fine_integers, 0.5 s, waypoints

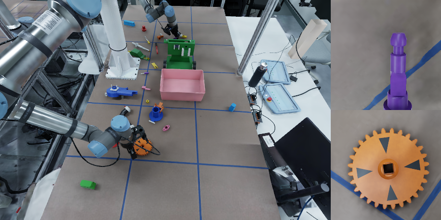R 198 -771 67, -2 -1 -100, 55 -84 0, 88. L 448 410 52, 26 25 -93, -69 72 0, 14. Camera 420 -1132 1012, -3 57 -82, 100 5 0
19847,-77084,6742,30029,8985,-305,8760,44785,41010,5154,-10440,25952,1976,1429

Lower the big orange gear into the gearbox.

20989,-75986,1334,29385,11079,13,8760,44776,41022,5166,-10427,25967,1978,11
